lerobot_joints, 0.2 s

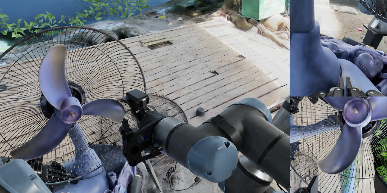R joints 4 -58 -116 -99 25 6, 357 -62 548, 91 5 -42, 42 -3 91, 87. L joints -80 -116 -102 -99 44 132, 476 98 208, -38 -80 -47, -93 32 21, 7. Camera -86 167 1065, 62 -39 -67, -53 -84 0
{"right_j1.pos": 4.2, "right_j2.pos": -58.1, "right_j3.pos": -115.8, "right_j4.pos": -98.9, "right_j5.pos": 24.7, "right_j6.pos": 5.9, "right_grip.pos": 99, "left_j1.pos": -80.1, "left_j2.pos": -115.7, "left_j3.pos": -102.0, "left_j4.pos": -99.3, "left_j5.pos": 43.7, "left_j6.pos": 132.1, "left_grip.pos": 8}

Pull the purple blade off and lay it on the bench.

{"right_j1.pos": 0.8, "right_j2.pos": -72.6, "right_j3.pos": -115.7, "right_j4.pos": -77.4, "right_j5.pos": 13.7, "right_j6.pos": -7.9, "right_grip.pos": 100, "left_j1.pos": -80.1, "left_j2.pos": -115.7, "left_j3.pos": -102.0, "left_j4.pos": -99.3, "left_j5.pos": 43.7, "left_j6.pos": 132.1, "left_grip.pos": 7}
